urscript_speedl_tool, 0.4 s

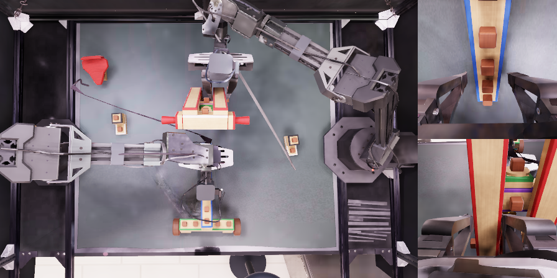R 32 670 135, 1 63 -77, -100 2 1, 31. L 0 820 -22, 0 100 -5, -100 0 -1, 53. Camera 846, 1 100 4, 100 -1 0

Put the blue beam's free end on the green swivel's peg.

speedl(in_tool([-0.001, 0.001, 0.001, 0.00, 0.00, 0.00]), a=5) # right
rq_move(255) # right
speedl(in_tool([-0.002, -0.001, -0.001, 0.00, 0.00, 0.00]), a=5) # left
rq_move(2) # left
